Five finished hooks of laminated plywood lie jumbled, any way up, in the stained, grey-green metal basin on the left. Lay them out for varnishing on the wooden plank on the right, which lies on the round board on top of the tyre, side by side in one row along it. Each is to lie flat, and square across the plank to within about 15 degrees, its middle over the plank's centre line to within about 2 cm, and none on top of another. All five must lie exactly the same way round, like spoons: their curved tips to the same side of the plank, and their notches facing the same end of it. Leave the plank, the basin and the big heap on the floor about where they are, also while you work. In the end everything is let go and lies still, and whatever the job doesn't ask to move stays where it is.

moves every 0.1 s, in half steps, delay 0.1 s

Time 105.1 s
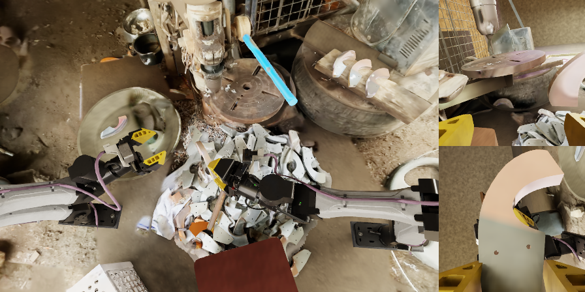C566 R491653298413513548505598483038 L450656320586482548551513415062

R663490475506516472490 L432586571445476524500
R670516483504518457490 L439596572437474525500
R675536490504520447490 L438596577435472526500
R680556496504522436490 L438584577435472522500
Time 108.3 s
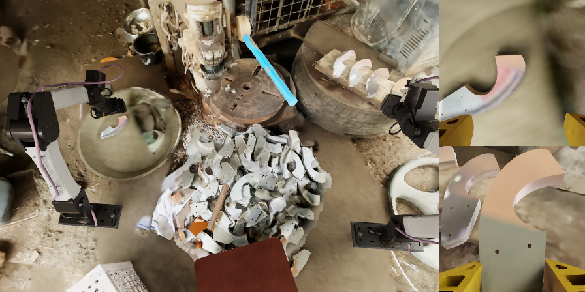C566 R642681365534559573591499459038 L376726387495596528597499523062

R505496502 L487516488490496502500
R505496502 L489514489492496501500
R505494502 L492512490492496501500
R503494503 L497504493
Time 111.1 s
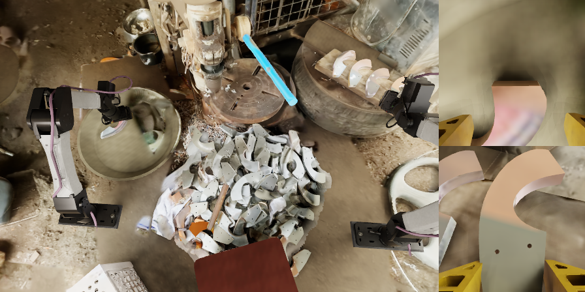C566 R649689374537559571589497455038 L374749391492597525597502526062

R494520507502494499490 L497518510
R493524503500494500490 L497518510
R491528499498494501490 L497518508
R492530497498494501490 L496516510
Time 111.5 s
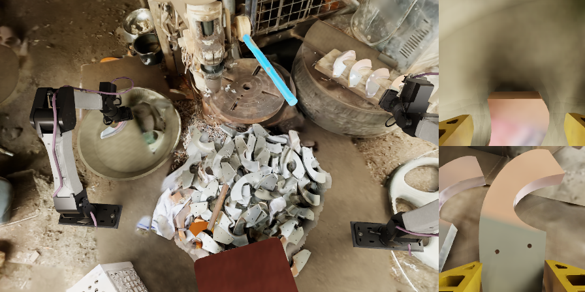C566 R649690375537558572589498455038 L374751392491596525597502526062

R491526495498494501490 L497510508
R491524495498494501490 L496506506
R492520497498494501490 L497502503
R492518497498494501490 L497502503
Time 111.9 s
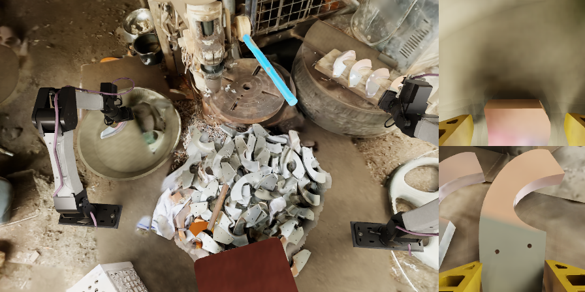C566 R649691375537558572590498455038 L374753392491596525597502526062

R491520495498494501490 L496502501
R491520495498494501490 L496502501
R494518496498494501490 L496502501
R496510500 L497502499
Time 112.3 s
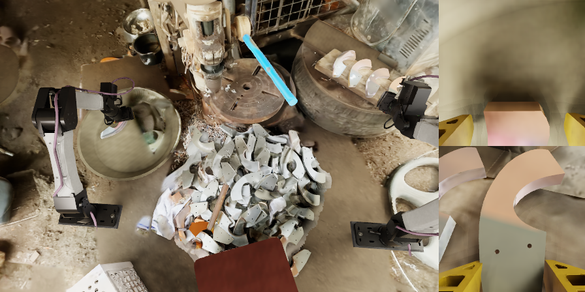C566 R649693375536558573590498457038 L374752393491596526597502526062

L497504497
L497504497
L498504494
L498504494
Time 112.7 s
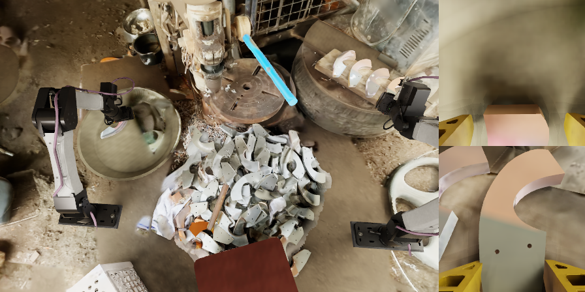C566 R648693375535558574591498458038 L373753393491596527597502525062

L499502496
L499502496
L500502496
L500502496
L500502496
L500502496
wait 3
R501500497498502501518 L501500497500500500460
R499500498498502501518 L501500497500500500460
R501500497498502501517 L499500498500500500460
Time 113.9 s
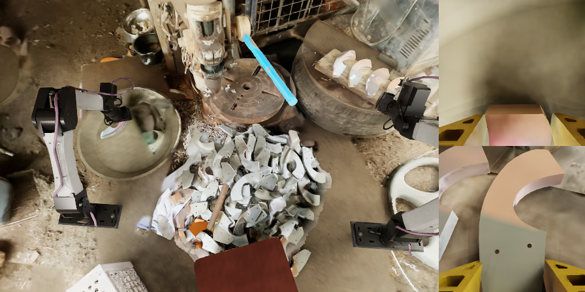C566 R648693375535558573591498458046 L373753393491596527597502525041

L501500497500500500463
L499500498500500500463
L501500497500500500463
hold
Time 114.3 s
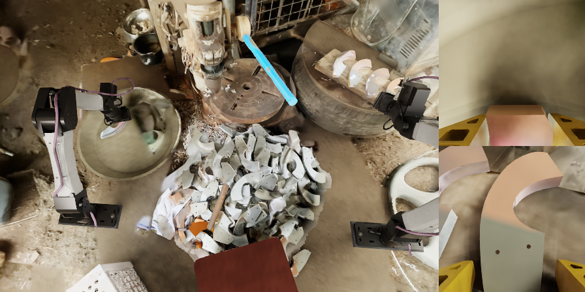C566 R648694375535559573591498458055 L373753393491596527597502525039

hold
R501496502
R501496502
R499496503
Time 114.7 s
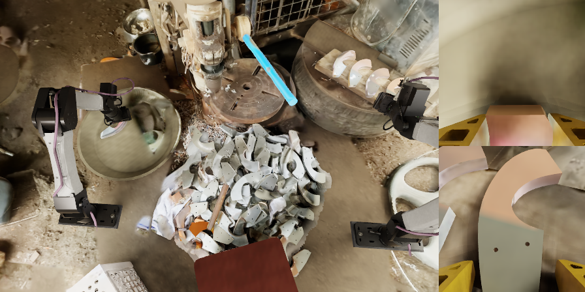C566 R648694374535559573591498458055 L373753393491596527597502525039

R499496503
R499496503
R499496503
R499496503
R499496503
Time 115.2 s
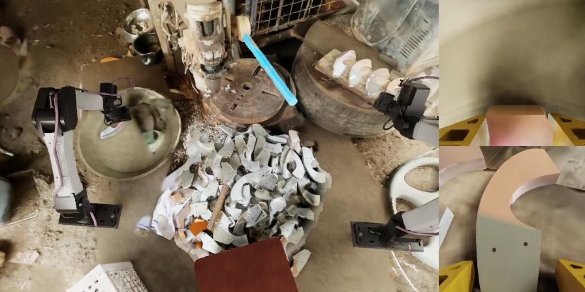C566 R649694374535559572590498457055 L373753393491596527597502525039

R499496503
R499496503
hold
R496486495 L501484497
R494476490 L501470497
R484452476 L501438497
R477432464 L502406495
R447424448503494501500 L514362492502500495490
R423430436502490506500 L526328494507498491490
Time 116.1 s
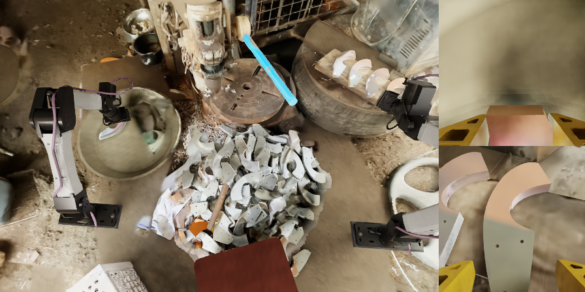C566 R647686371535558573590499457055 L373749390491597524597503525039

R394450424503478514500 L552320473509498475490
R380476411502468521500 L579330449509496458490
R372496407502458527500 L599354424506496441490
R366500414505450533500 L613368418508496430490
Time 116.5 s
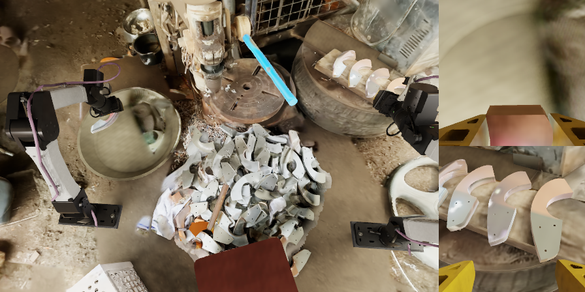C566 R630671362523552582595507469055 L377724387500596529596492527039

R360498421510446535500 L624374417510496423490
R355496423511444537500 L629372420512496418490
R351494424512442536500 L633368423514496417490
R350486429515442537500 L633366425515498414490
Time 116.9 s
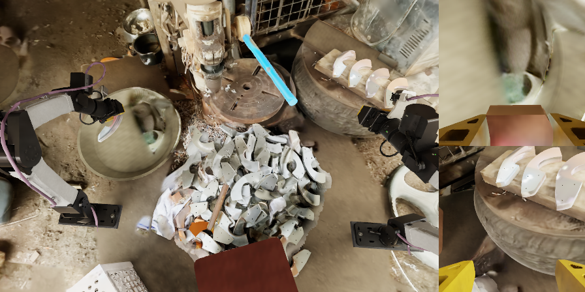C566 R610668349492548588597524496055 L391708372529590533587461530039

R351480431518442538500 L634362426517498413490
R353476430519442537500 L631360430519498413490
R355472429520444539500 L630356428519498413490
R355468429522444539500 L629352429520498412490
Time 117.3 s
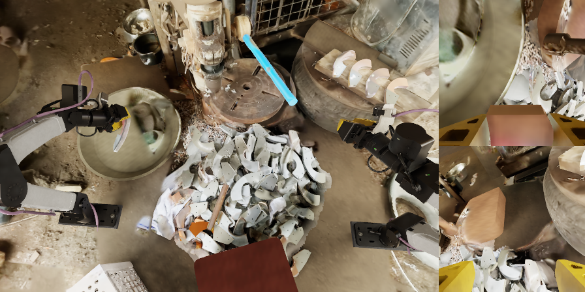C566 R587665337460536584589539526055 L408693358558572540566431530039

R357462428523444540500 L627348429520498412490
R359458430524444542500 L623346431520496412490
R360458427524444542500 L619340431520496412490
R362456424525444542500 L613334433522494409490
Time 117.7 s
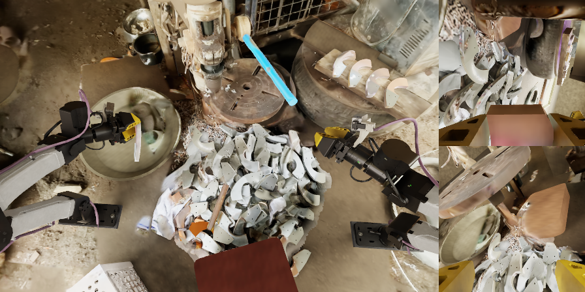C566 R564661327432519571569549553055 L427679344578544544535410526039

R363450422526444543500 L606328436522490409490
R364444419528444547500 L597324437523486407490
R367440418528444549500 L591318437522484405490
R369426415531442550500 L581312439523480402490
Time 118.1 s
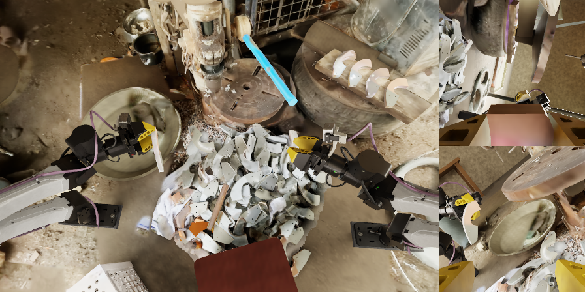C566 R539660315412501547540554574055 L449663328589509544499402521039

R373410420531448550500 L574314444520478406490
R379406419530452548500 L564312446518476406490
R394420424525462540500 L554308457516478416490
R407442434518472527500 L546300464514480423490
